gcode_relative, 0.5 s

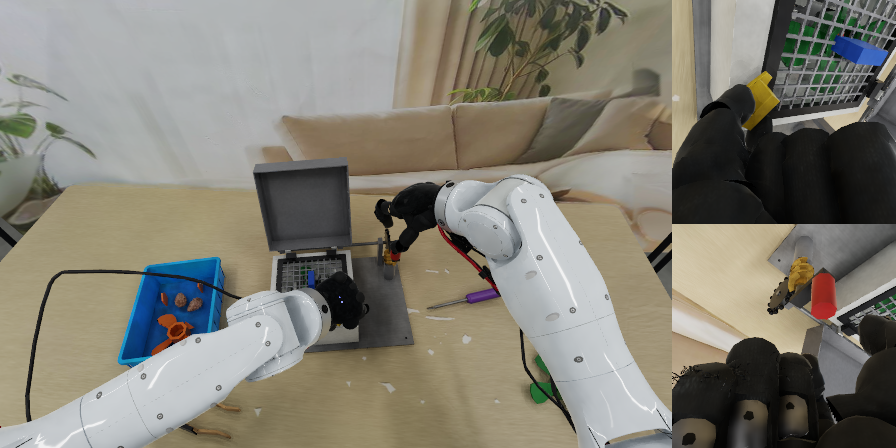R 541 -104 195, -7 42 -90, -98 -18 -1, 39, tips -23 -105 223, -16 -165 199, -1 -115 125, 6 -114 112, 16 -123 109. L 418 6 94, 1 1 -100, 80 -60 0, 6, tips 5 138 203, 8 147 185, 0 121 121, 2 119 99, 18 123 95. Camera 87 -23 721, 68 5 -74, 1 -100 -5

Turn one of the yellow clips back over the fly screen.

T1 G91 G1 X0.0 Y0.0 Z0.0 A0.0 B0.0 C0.0 S42.3
T2 G91 G1 X-3.0 Y4.5 Z-0.9 A0.4 B0.7 C-36.4 S0.0
